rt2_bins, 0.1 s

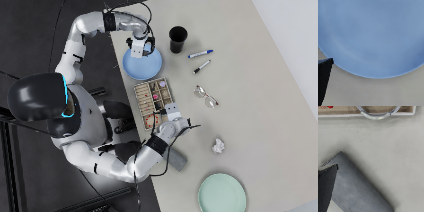R 331 -108 106, -2 13 -99, 100 1 -2, 82. L 290 268 113, -1 1 -100, -91 41 1, 83. Camera 241 -213 913, 7 25 -97, 97 -26 0

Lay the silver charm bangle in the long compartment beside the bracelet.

0 130 115 128 128 127 128 0 128 128 128 128 128 128 0
